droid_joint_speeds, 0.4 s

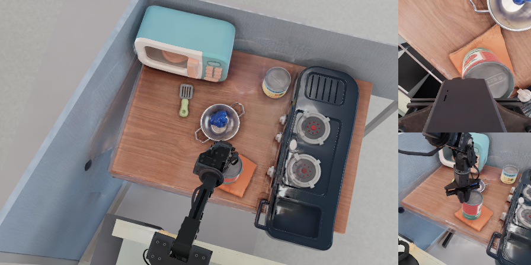R joints -3 -3 36 2 58 -53, 242 -13 96, -2 0 -100, 75 -66 -1, 8. Camera 7 -35 1281, 25 7 -96, 28 -96 0

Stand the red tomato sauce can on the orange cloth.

[0.00, 0.00, 0.01, 0.00, -0.01, 0.00, 1.00]
